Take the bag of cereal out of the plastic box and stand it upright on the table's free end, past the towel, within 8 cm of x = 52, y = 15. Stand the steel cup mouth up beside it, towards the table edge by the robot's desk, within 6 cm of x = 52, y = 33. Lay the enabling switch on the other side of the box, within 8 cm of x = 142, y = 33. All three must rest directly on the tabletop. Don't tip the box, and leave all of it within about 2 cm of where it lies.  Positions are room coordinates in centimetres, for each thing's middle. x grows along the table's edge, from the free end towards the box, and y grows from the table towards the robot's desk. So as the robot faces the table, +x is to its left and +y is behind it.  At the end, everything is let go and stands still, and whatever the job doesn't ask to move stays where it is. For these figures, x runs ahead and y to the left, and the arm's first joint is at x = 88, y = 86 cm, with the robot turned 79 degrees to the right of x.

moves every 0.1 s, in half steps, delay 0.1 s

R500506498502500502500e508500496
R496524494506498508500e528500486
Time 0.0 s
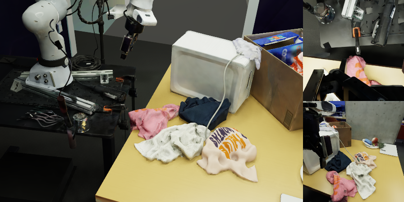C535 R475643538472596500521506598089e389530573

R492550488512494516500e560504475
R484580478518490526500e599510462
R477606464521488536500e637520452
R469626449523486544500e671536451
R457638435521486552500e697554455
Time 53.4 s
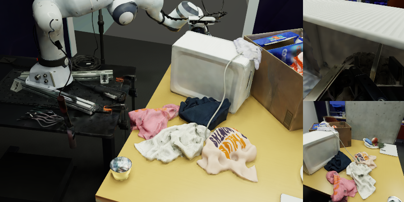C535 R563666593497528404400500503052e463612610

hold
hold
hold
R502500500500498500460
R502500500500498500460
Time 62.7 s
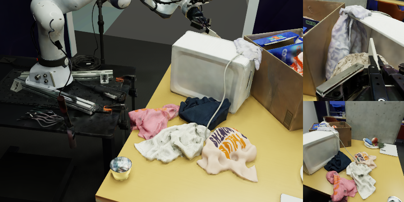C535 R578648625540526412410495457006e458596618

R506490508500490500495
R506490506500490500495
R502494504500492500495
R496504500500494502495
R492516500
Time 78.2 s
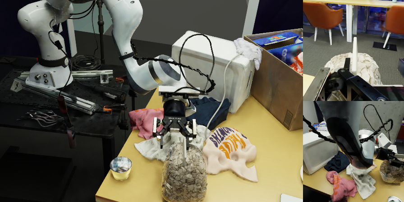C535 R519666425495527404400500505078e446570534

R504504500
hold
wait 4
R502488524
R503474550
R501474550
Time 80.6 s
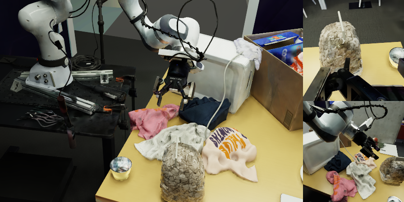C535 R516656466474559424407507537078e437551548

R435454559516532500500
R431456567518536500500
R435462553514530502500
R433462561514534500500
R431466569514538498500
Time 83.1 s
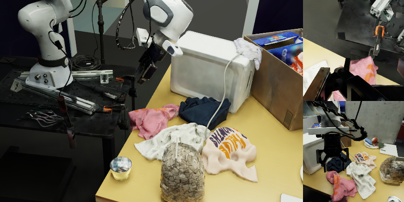C535 R487662524448585491488502599078e424540558

R439498565500540494500
R445496553500532496500
R439500557500534494500
R437506561500536494500
R439506559500534496500
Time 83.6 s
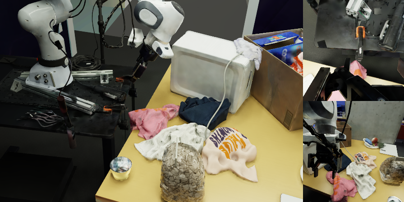C535 R481666535451587505511501599078e420537561

R431514559500532496500
R429520559498532496500
R427524557498532496500
R437512543498524498500
R443508535498520498500
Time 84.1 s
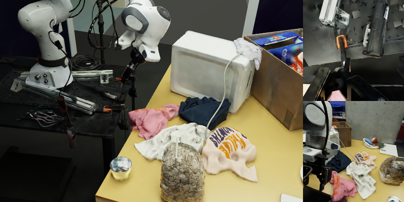C535 R473674546456589514530500595078e415535564

R449506529498516500500
R454504527498514500500
R458504525498512500500
R462500521498510500500
R466496517498508500500
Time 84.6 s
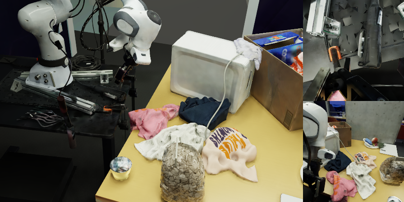C535 R467679551459590517539500592078e413534566

R470492515500508500500
R472492516500508500500
R472492514500508500500
R472492514498506502500
R476488512
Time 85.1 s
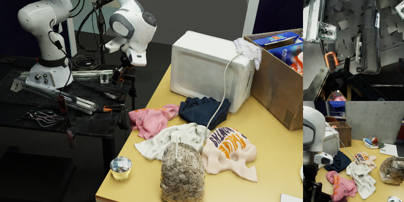C535 R464681553461590519543500590078e412534566

R480484508
R484482506
R484482504
R484482504
R484482504
R486482504
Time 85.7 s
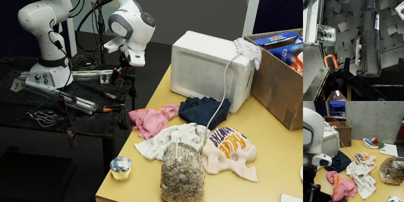C535 R463682554461590519544500590078e411533567

R488484502
R490488502
R492492500
R496498500
hold
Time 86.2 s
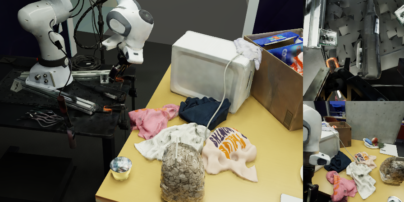C535 R461679555460590518544501590078e408532569

hold
R504502502
R504504502
R504504500
R504504500
R504504500
R504502500
R504502500
R504502498
R506500498
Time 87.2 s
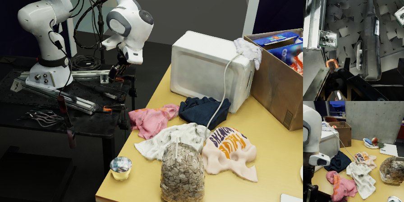C535 R461679555460590519544501590078e409532569

R504500498
hold
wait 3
R490528506
R482556512502500502500
R478572514
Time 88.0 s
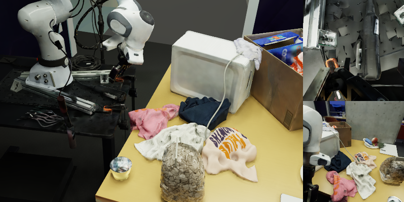C535 R461680555460590519544501590078e409533568

R474586516502500502500
R474586516
R474578512500500502500
R480554504
R482546500
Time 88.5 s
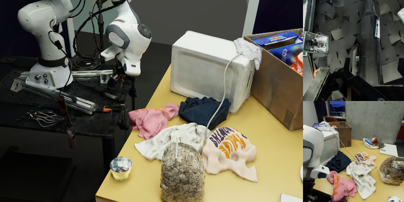C535 R457693559458588523544498590078e418537562

R484538496494500498500
R484536496492500498500
R484528494492500498500
R484526496492500498500
R484524494494500498500
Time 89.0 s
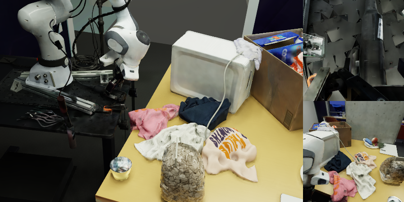C535 R455699560457587524545498589078e423539558

R484524496494498498500
R484524496494498498500
R484526496492498498500
R486522496492500498500
R488516494492500498500
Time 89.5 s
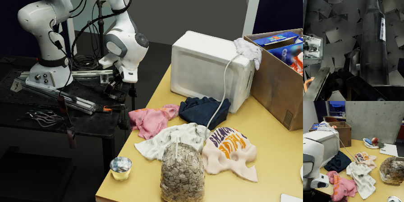C535 R454702561457587524545497589078e425540557

R490512494494500498500
R492508492494498498500
R492506492494498498500
R492506492492498496500
R492504494494500498500
